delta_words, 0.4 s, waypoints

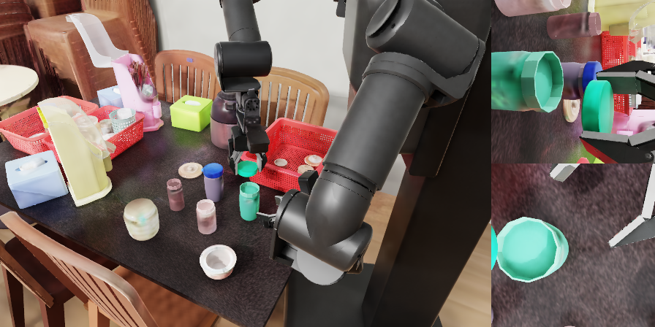R 4 560 777, -1 100 1, -98 -1 -20, 59. L 58 638 701, -76 29 59, 61 0 79, 79. Camera 700, 0 57 82, 100 0 0

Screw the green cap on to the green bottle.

R right 2 down 1 near 2 tipaway 0 close 11 L left 51 down 20 away 40 open 1
